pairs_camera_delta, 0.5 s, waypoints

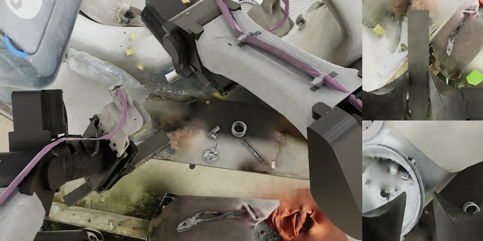R 92 -93 699, 54 -15 83, 54 82 -20, 37. L -95 69 665, 61 -8 79, 58 73 -37, 27. Camera 685, -6 -42 -90

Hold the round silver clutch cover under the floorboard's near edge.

R: position x=+4 y=+0 z=-7 rotation rx=+0.4 ry=+0.0 rz=-0.4 grip=-1 | L: position x=+0 y=+0 z=+0 rotation rx=+0.1 ry=+0.0 rz=+0.1 grip=-27
